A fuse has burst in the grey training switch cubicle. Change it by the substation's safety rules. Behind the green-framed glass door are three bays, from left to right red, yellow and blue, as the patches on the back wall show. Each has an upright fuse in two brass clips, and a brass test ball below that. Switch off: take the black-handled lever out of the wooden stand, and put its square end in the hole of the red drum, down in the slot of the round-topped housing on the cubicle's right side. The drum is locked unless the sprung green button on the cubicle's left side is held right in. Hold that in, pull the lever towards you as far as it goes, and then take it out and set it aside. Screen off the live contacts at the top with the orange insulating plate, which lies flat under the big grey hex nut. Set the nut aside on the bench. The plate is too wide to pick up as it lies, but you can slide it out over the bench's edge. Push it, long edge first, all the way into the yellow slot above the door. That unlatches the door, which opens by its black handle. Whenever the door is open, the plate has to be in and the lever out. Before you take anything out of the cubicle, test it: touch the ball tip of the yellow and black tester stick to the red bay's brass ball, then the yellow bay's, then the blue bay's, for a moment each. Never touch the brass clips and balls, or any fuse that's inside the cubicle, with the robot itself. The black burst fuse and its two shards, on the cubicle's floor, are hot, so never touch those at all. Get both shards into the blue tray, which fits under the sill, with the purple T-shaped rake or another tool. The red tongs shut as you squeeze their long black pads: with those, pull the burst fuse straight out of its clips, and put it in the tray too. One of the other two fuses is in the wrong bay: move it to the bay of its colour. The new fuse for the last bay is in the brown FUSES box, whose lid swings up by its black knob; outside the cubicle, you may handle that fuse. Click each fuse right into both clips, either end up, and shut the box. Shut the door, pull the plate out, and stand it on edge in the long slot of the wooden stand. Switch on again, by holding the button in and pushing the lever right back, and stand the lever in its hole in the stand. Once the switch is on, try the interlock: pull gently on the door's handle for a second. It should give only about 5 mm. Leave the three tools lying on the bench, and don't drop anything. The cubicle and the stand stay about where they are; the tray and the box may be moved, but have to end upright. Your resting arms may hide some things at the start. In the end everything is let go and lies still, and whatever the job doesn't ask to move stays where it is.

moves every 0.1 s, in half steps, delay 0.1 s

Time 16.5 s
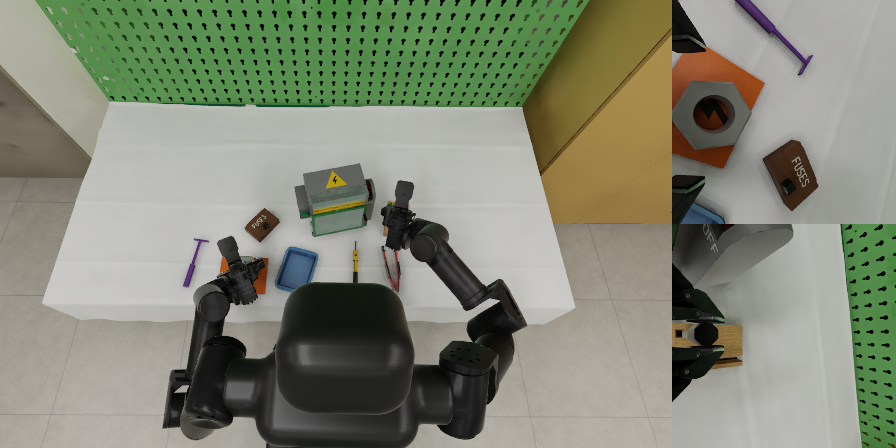C565 R553777395514570570598499480020e598739291 L426793349475582552591501542104e417760246

hold
hold
hold
hold
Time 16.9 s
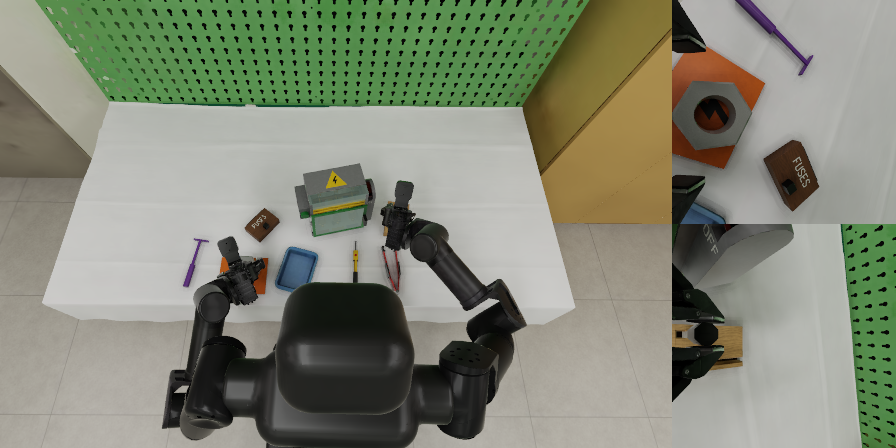C565 R553777395514570570598499481020e598739291 L426793349475582552591501542104e417760246

R499506499497498500490
R497510494494498500490
R497512497
R499512501
R500508500
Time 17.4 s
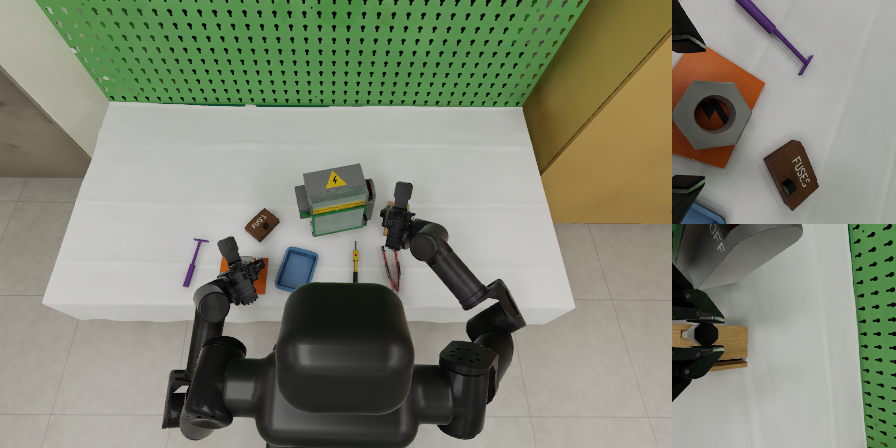C565 R553779395514572568598499482020e598739292 L427792349475582552591501542104e416760246

R500508500
R500512500
R500512500
R499512499
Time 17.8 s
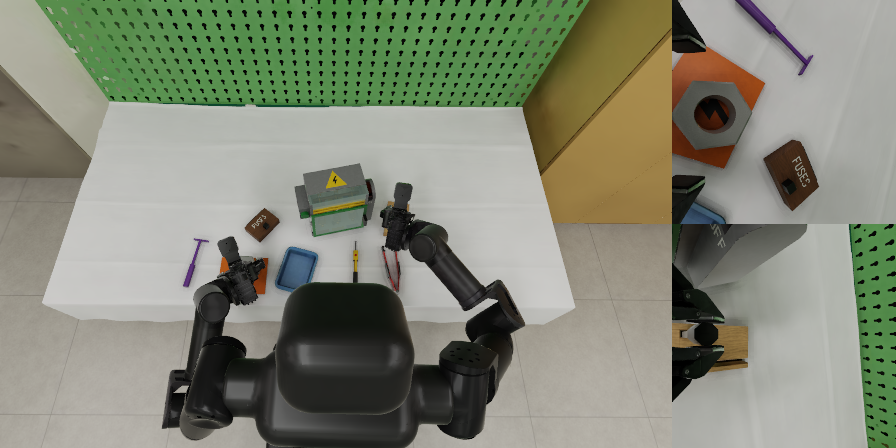C565 R553781395514572568598499482020e598740291 L427792349475582552591501542104e416760246

R499514499
R499514499
R500514500
R500514500
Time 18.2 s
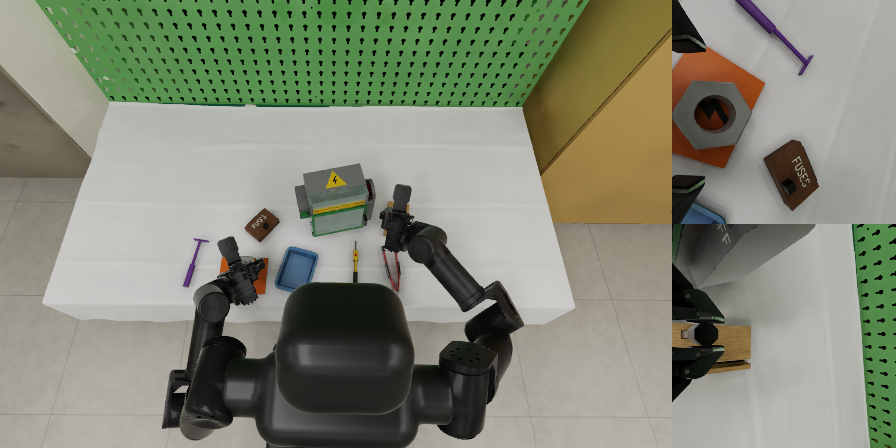C565 R553783395514572568598499482020e597740291 L427792349475582552591501542104e416760246

R499512499
R499512499
R500514500
R500512500
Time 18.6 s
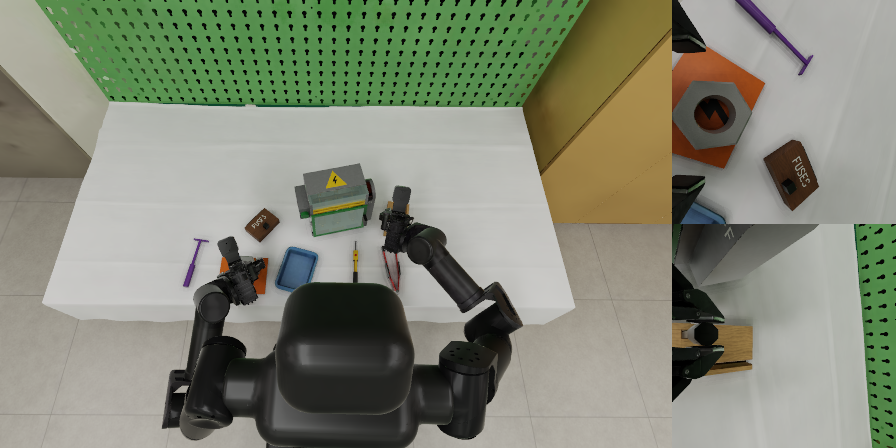C565 R553785395514572568598499482020e597741291 L427792349475582552591501542104e416760246

R499508499
hold
hold
hold
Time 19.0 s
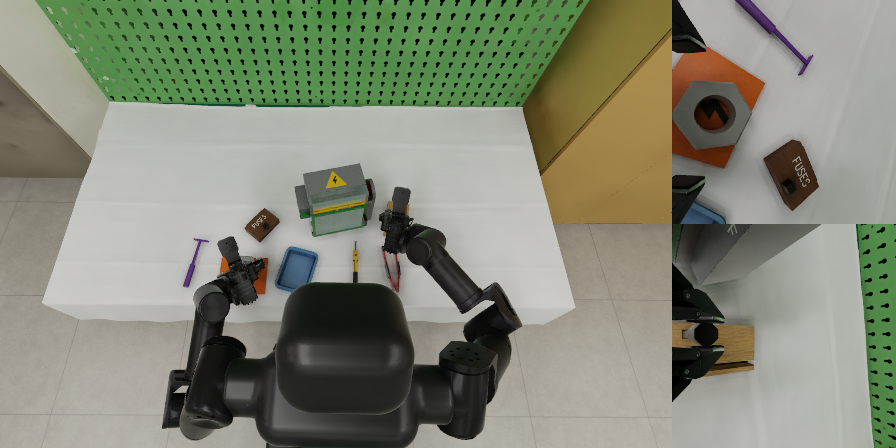C565 R553787395514572568598499482020e597741290 L427792349475582552591501542104e417760246

hold
R500500500500500500526 L497526508
R500500500500500500526 L493550517500496500500
R496478477500500500520 L492570515497494500500
R491456454500500500506 L496574517499494499500
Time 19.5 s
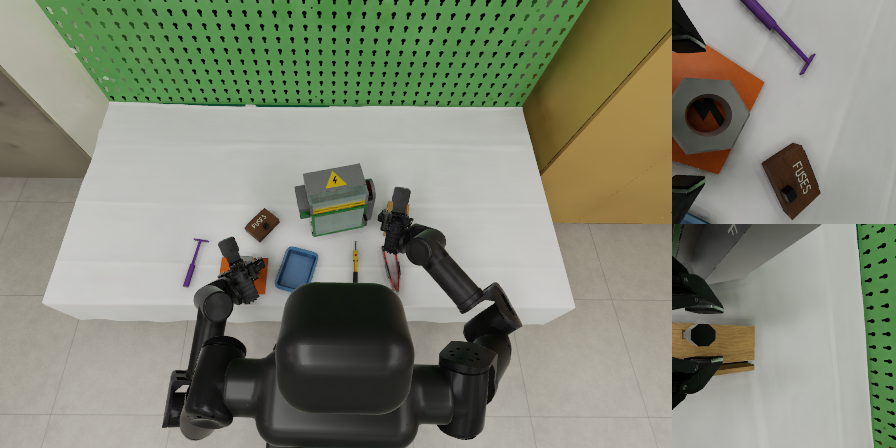C565 R552786394514572568598499481041e597741290 L425799351474581552590501544104e417760246

R473462425503496500500 L498568510
R459482403504494499500 L503560503
R442514385503492500500 L501534499
R434532382504490502500 L502514496
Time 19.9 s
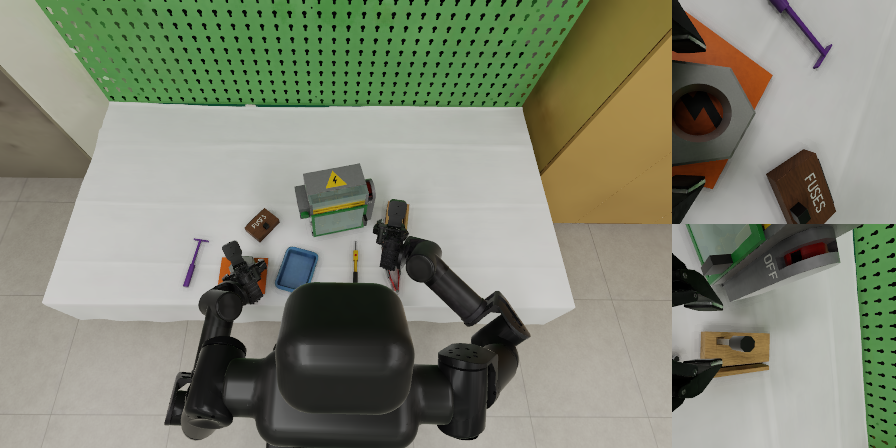C565 R546780379513570570599499483045e601743282 L425811353473581552589500545104e418761246

R432542379503488500500 L500502500500500500465e489496502
R433542377501490499500e486538421 L500502500500500500465e487496504
R433540377504490499500e479538417 L494474500499500501473
R428542374503488500500 L493444498499500501484
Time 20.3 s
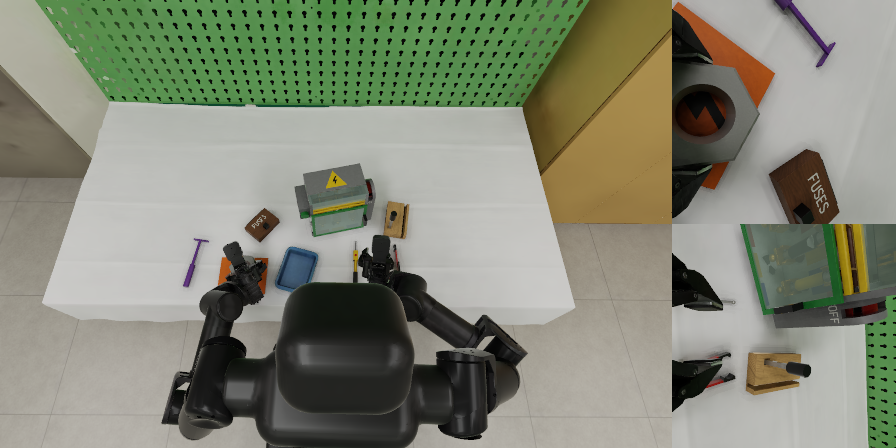C565 R533786356509566574599498490045e600750268 L425811353474582551589501545086e416760246

R435560386501490501500 L450436504503498500484
R443574401501492501500 L406448503504496499484
R467584436497494500491e473520440 L370472496503494503490
R485582468497498500491e474516456 L363490491
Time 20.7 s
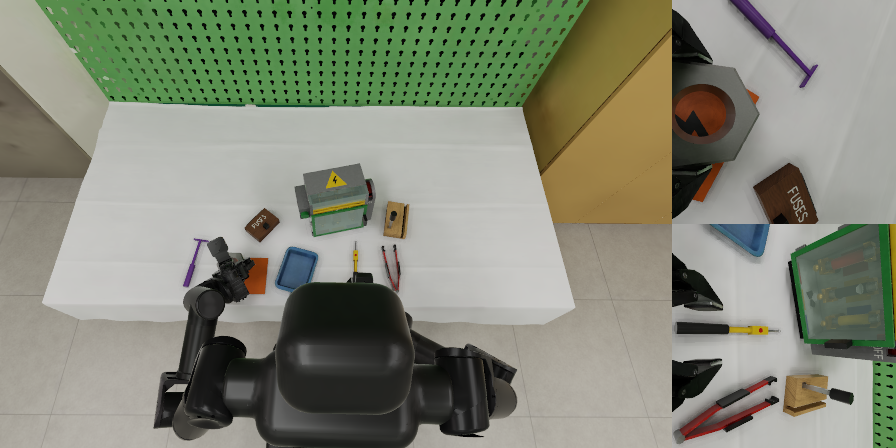C565 R521798336503564577600499496044e596754255 L414801352474582551589499546087e411757246

R503546492499502499494 L360500488499494501490
R500516494 L359500487497494503490
R500500500 L360498488500494503490
L360498488500494503490
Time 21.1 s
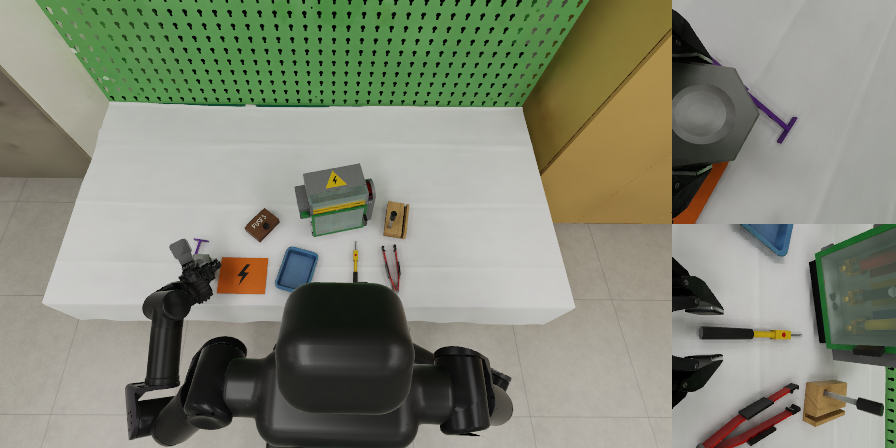C565 R520806334503564576600499497037e593756251 L388801350473582551588499548087e400749243

L360498488500494503490
L359496490500494503490
L370504490
L377510492
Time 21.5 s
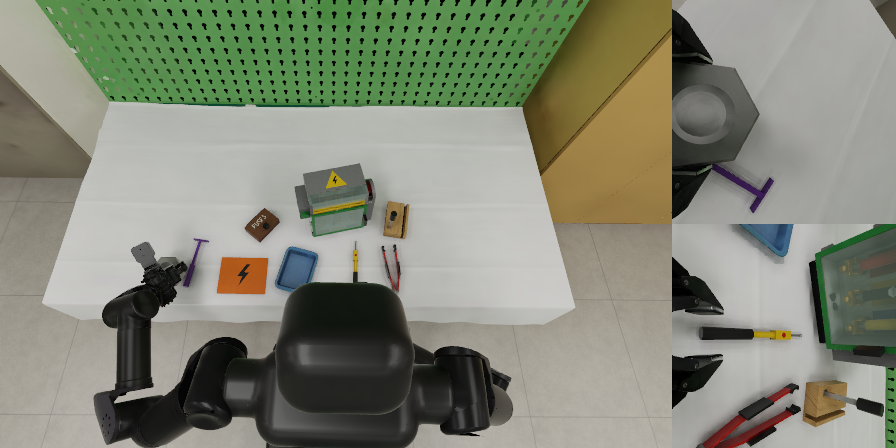C565 R520806334503565576600499497037e593756251 L361802348472582550586499550087e391742243

L420530494
L452544497500496503490
Re495502491 L487552501
Re493502490 L496546504
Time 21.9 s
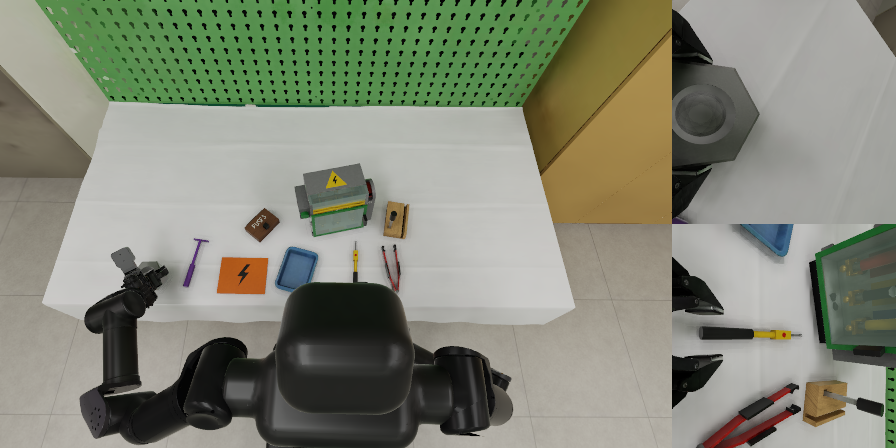C565 R520806334503564576600499497037e593756251 L347809347470582549586501552087e387738245

L500524506500500500519
L501506504500500500519
L503500503500500500515
L498498504500500500505
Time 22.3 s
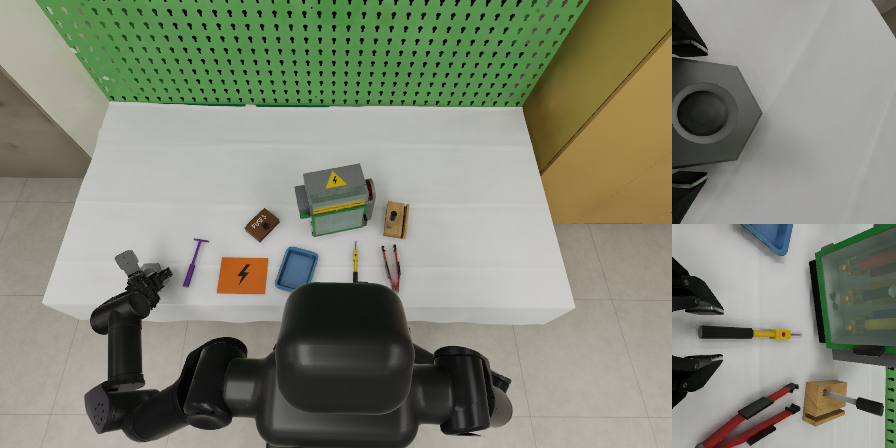C565 R521806334503565576600499497037e593756250 L347814347470582549586501552102e388739247

L500496506
L500496506
hold
hold
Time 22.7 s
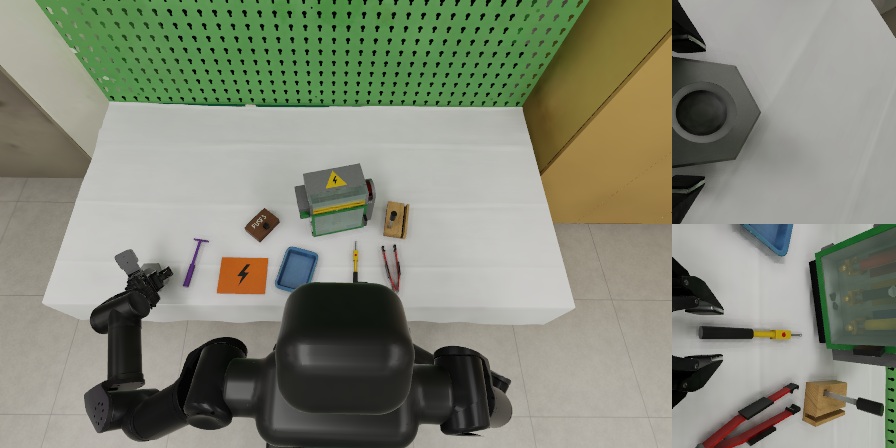C565 R520806334503565576600499497037e592756249 L347813347470582549586501552104e388739247

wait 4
L502472496
L505442490
L526420496501506501500
L552416499501510501500
L588456515501518501492
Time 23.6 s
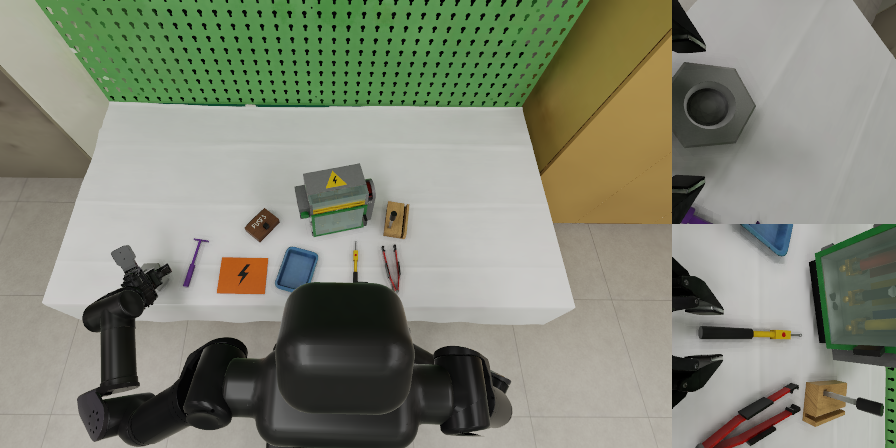C565 R520806334503565576600499497037e592756249 L351802347471582549587500550104e387737244

L610496527501526501492
L629520530499528499487
L628516535501528499492
L628514538501528499489
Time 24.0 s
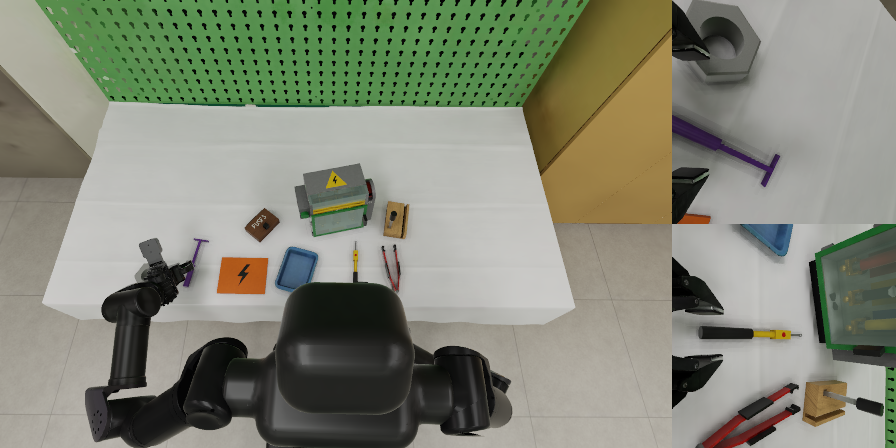C565 R520806334503565576600499497037e592756249 L373800351479582554594501535093e388739244

L628514538500528500493
L628514538500528500489
L630514537501528499493
L627512537501528499490
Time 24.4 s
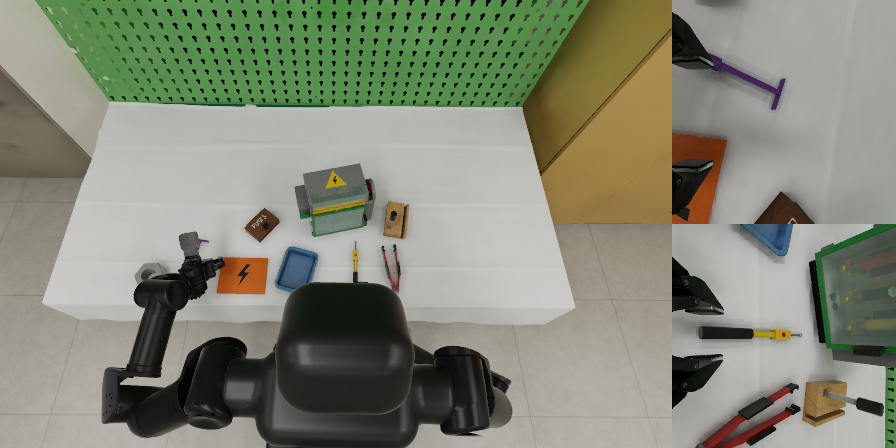C565 R520806334503565576600499497037e592756249 L398804359490582556599501516082e391742250

L624512536501526499493
L602506532503522500492
L581504524501518499495
L543500515500510500500
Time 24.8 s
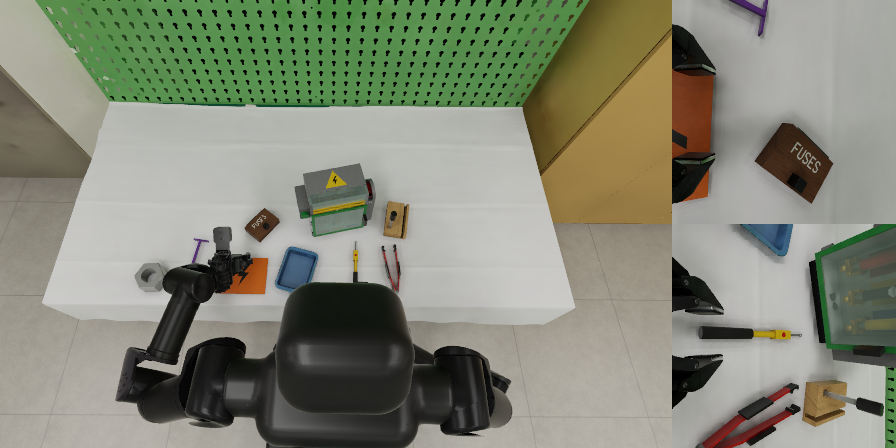C565 R520806334503565576600499497037e592756249 L420807365500582558600501500072e394746258

L514500506
hold
hold
hold
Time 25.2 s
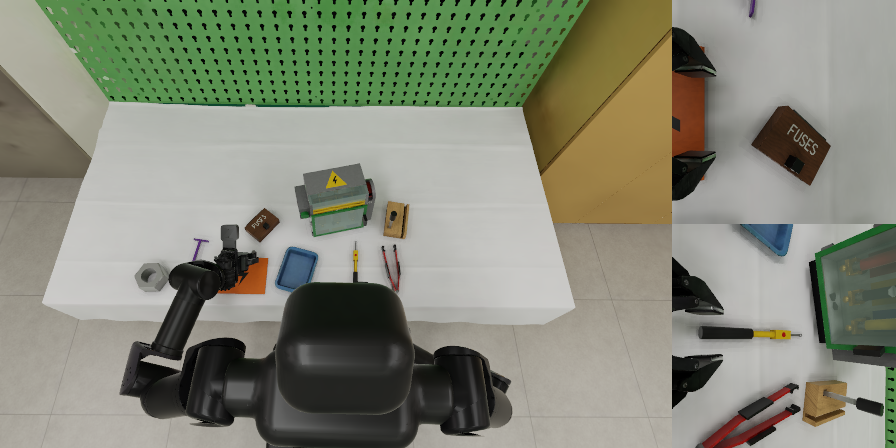C565 R520806334503565576600499497037e592757250 L423806366501582558600501497070e395747261

R499514517 L500518518
R500526533 L502536536
R502532544 L504540534
R502532547 L504538526
R502532544500502500495 L502532511
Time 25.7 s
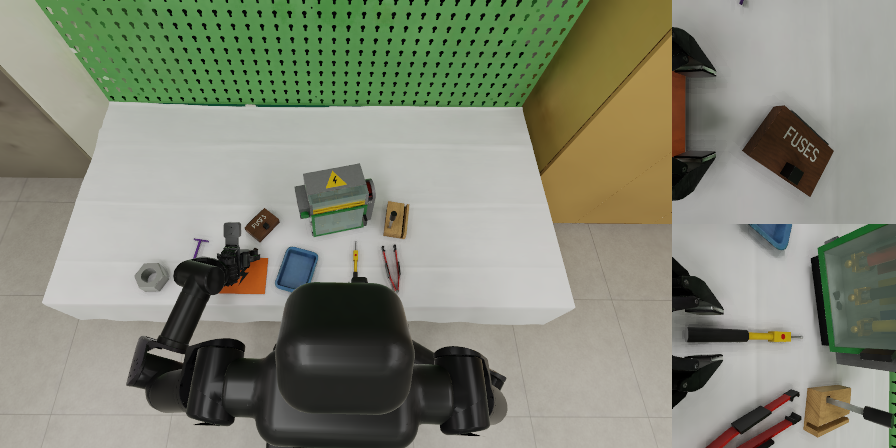C565 R520811340503565576600499497037e590758252 L423813371501582558600501497070e397749265

R503530543500502500495 L503528500
R503516527 L502514487
R502504511 L501506475
R501502501500500500474 L499502457
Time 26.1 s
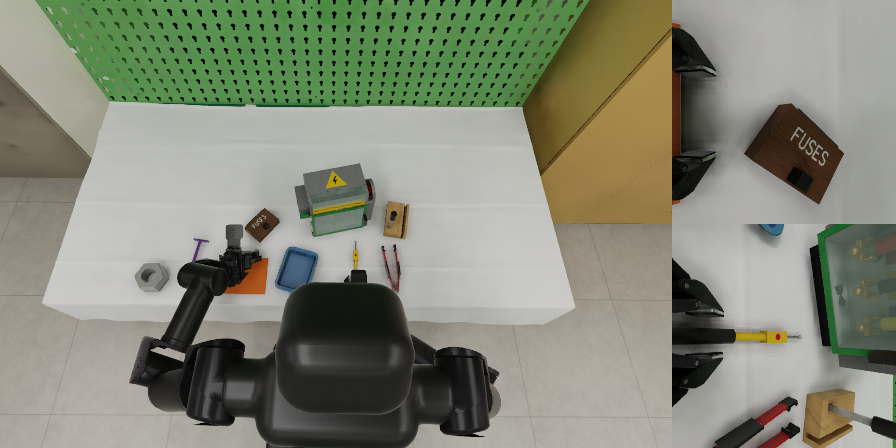C565 R520815346503565576600499496032e587759255 L424818370501582558600501497070e398749263

R503502500500500500474 L494500446
R506472500500500500483 L495504435499498499500
R507442499500500500491 L495506432
R544428504503492500491 L497506430
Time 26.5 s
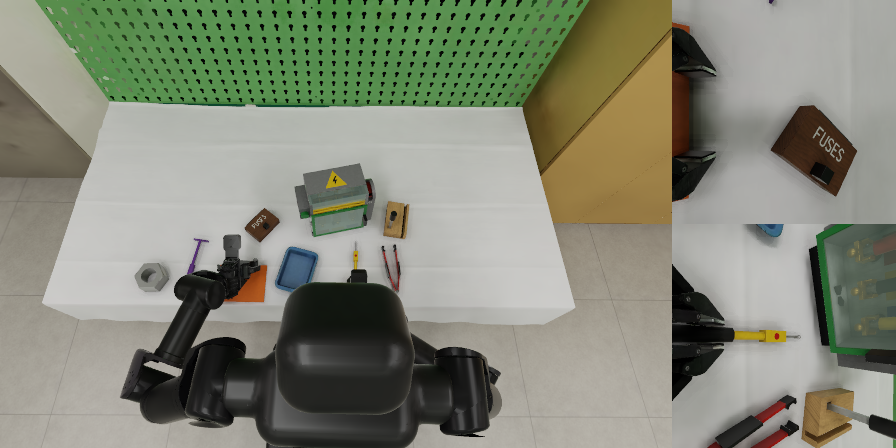C565 R520812345503565576600499496016e589758255 L423817361501581558600500498070e396748255

R582434504503486500491 L497506430499498501500
R622456504502484496490e616424477 L497472455
R630474499500480497490e615406469 L498440480
R640484495500480497490 L493434474510492481500
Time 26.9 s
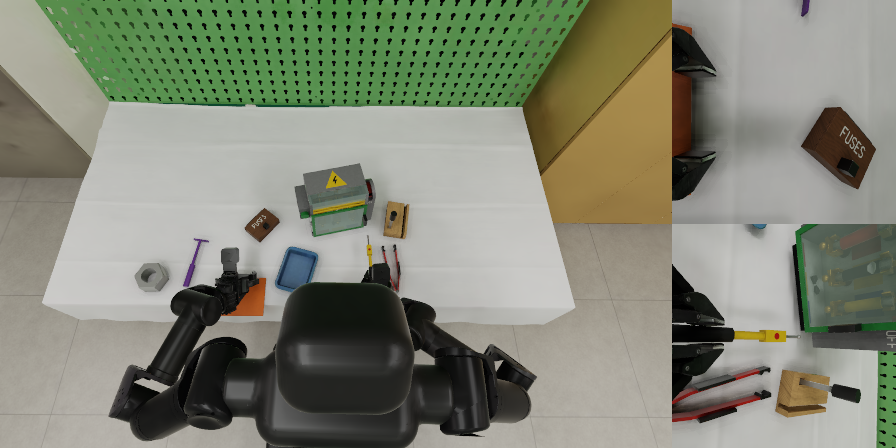C565 R536801346494565576600500508016e607746254 L423814351501582557600500499070e393744244

R642484496500480497490 L492450446518486463500
R639484496500480497490 L484478399520478447500
R639486496502482496490 L483490376522474437500
R614492495500486494490 L475500358519470434500
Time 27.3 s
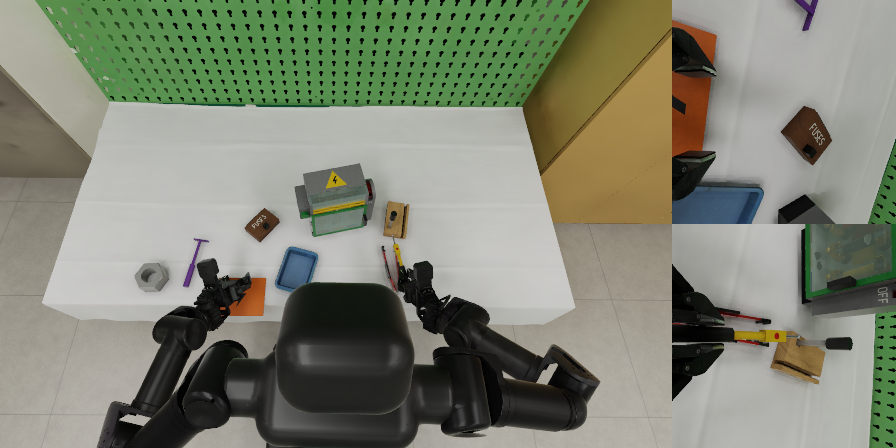C565 R563797346481564575597501523016e626722250 L423802341519568571594468506070e396737225

R588496493497488494490 L475498361521470433500
R547498495499494499490 L474516381518476430495
R521500500 L474534399514484426495
L475554431510494427489
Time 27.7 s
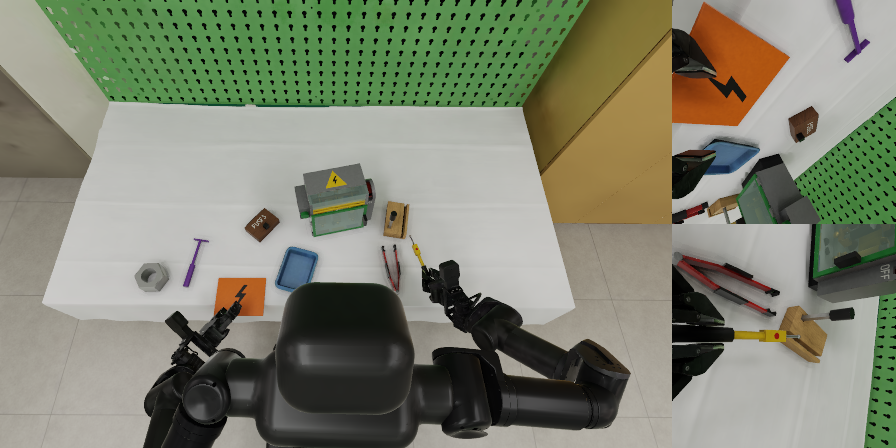C565 R577796345478564573595499530016e632707251 L421802317536540584563423509068e409730203

L481572452508504428491
L484564474508506437489
L485554484506504446493
L490538492505504461493
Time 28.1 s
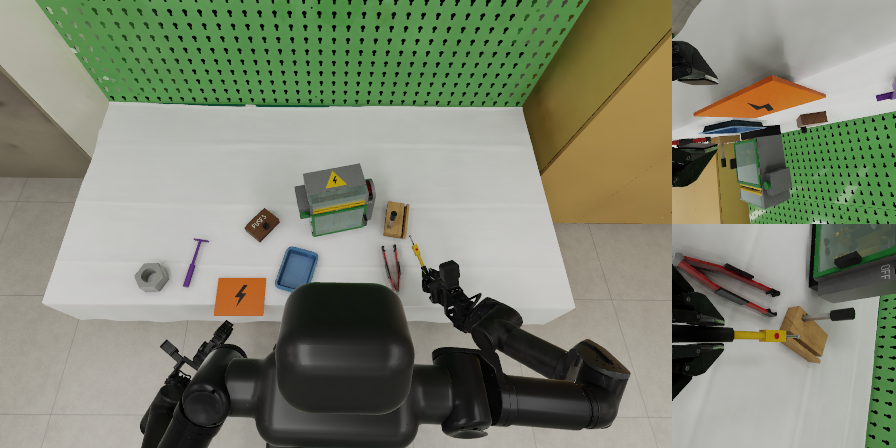C565 R577796345478564573595499530016e632707251 L418813306551512585517402503055e407738212

L493530498504504472500
L497514503504502486500
L498508504
hold
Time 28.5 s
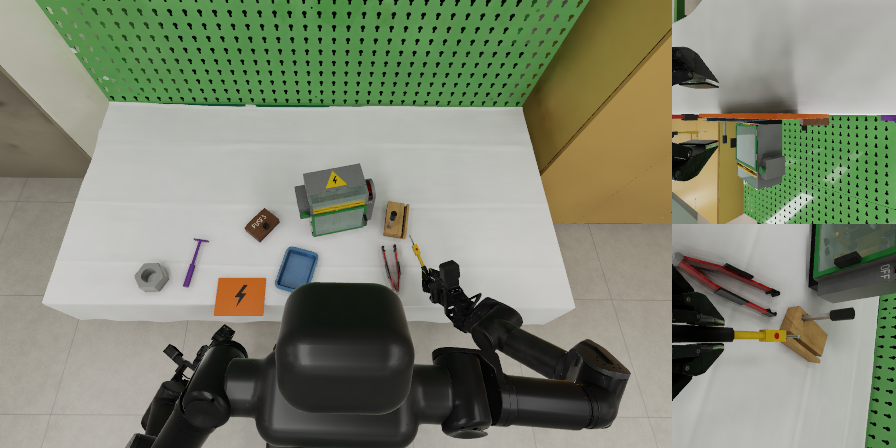C565 R577796345478564573595499530016e632707251 L417818305553500585500400500050e405745222

hold
hold
hold
L511498515500500500491
L520498531500500500491
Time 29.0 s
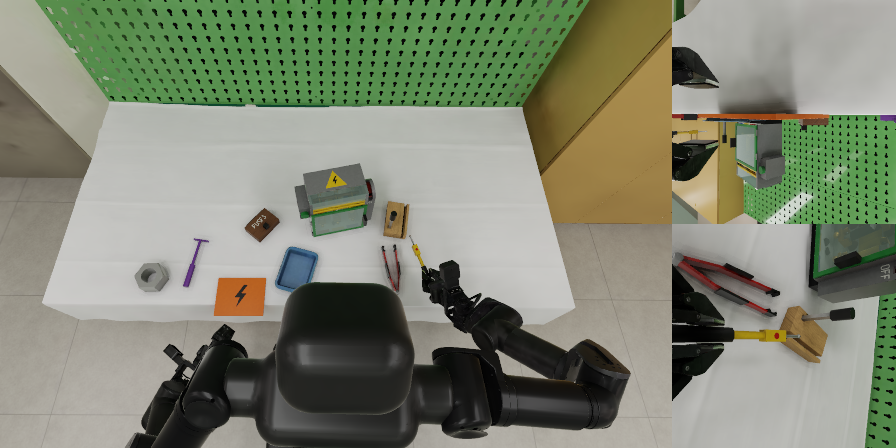C565 R577796345478564573595499530016e632707251 L417819306554501584500400501049e405745222

L525494540501500499484
L526494541501498499488
L526494538501498499483
L525494537501500499489
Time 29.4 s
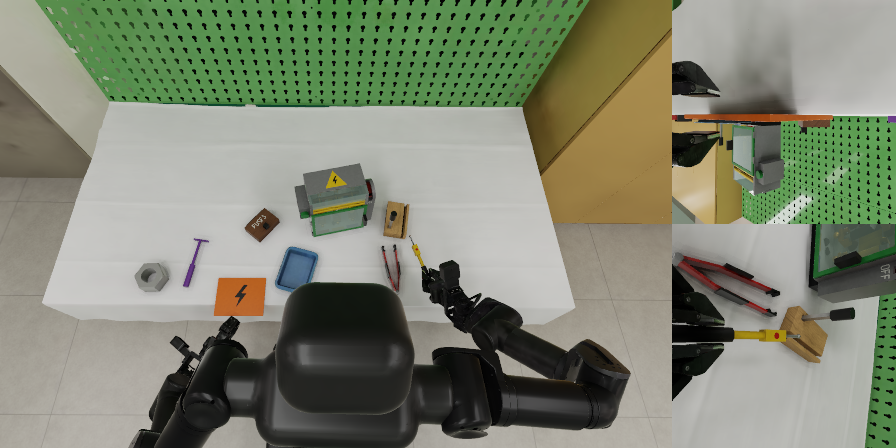C565 R577796345478564573595499530016e632707251 L421818313553501585501400501031e407747223

L514494525501500501493
L507494510
L500498503501498499477
L497500500500498500478
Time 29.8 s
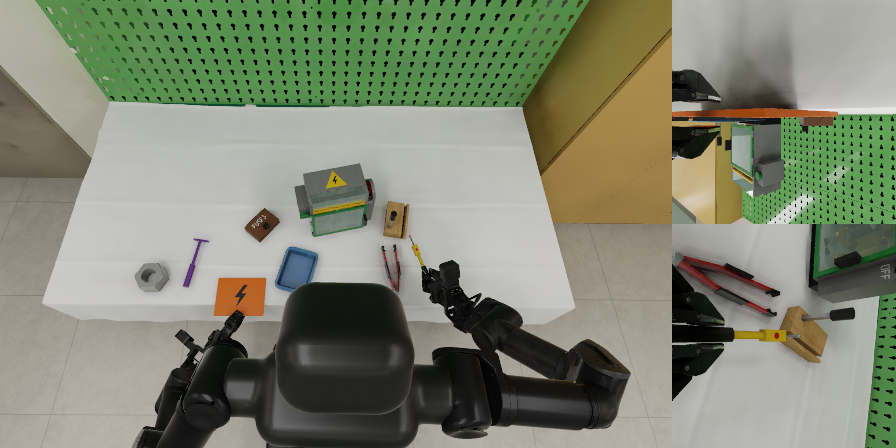C565 R577796345478564573595499530016e632707251 L424818317553501584501400500017e408748224

L497500500500500500488
L499500501500500500495
L497500500500500500495
L500500500500500500495
L500468500
L500438500
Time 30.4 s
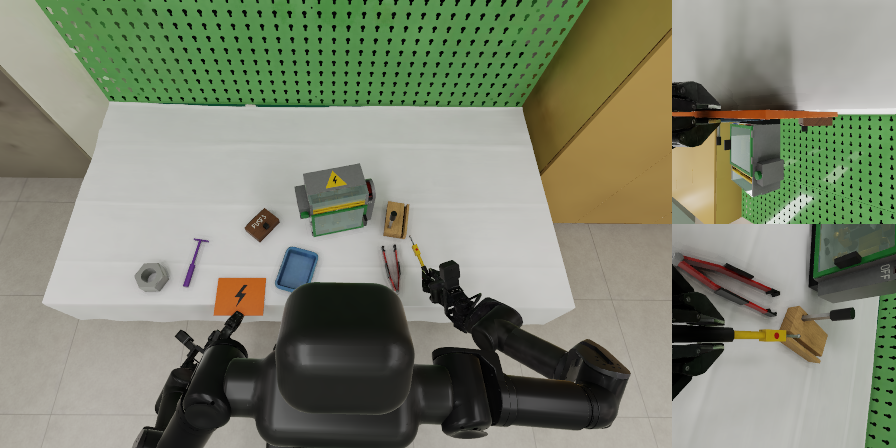C565 R577796345478564573595499530016e632707251 L424817317553501585501400501006e408747223

L522412504
L546406507500498500495
L584416516
L606432523501498499495
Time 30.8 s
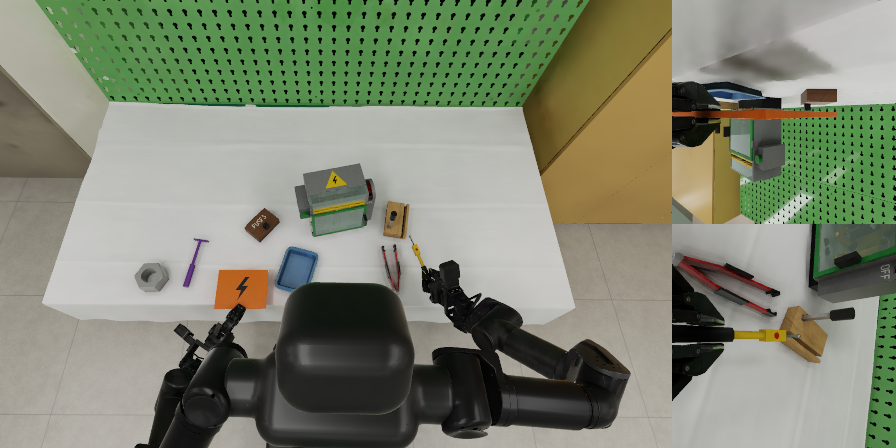C565 R577796345478564573595499530016e632707251 L430801319552502585501400501006e410742213

L619434531503496497495
L622436531503496497495
L623436532503496497495
L621436533502496496495e532506490
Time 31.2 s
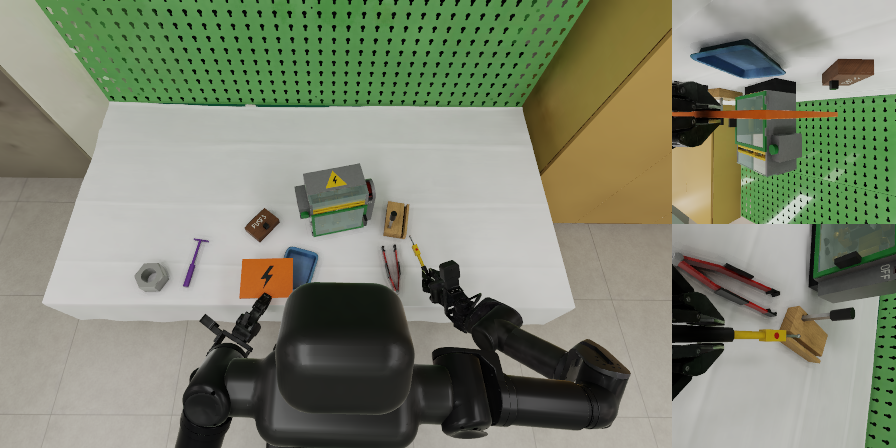C565 R577796345478564573595499530016e632707251 L453790325550502587502400502006e422743207

L621434533503496495495e521508500
L627436528
L626434532503498497495
L623430538503496497495
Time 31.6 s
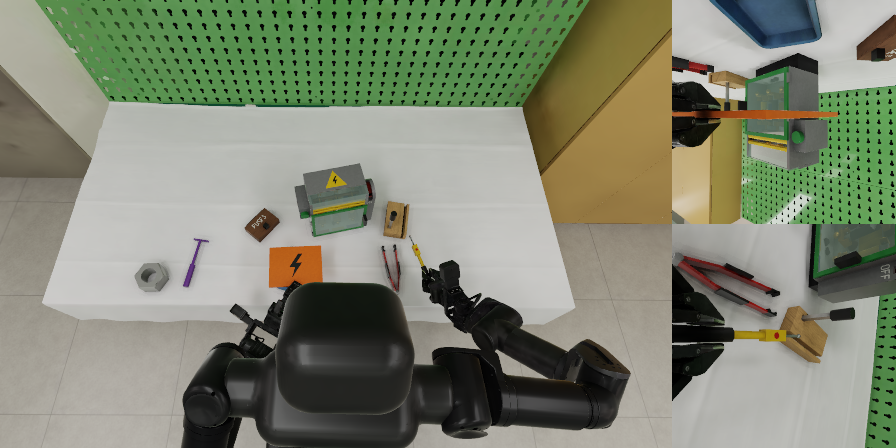C565 R577796345478564573595499530016e632707251 L480778333547503588503400502006e431746207

L621428539503496495495e541534531
L618430539503496495495e530538543
L607444547504500496495
L587456559504500496495
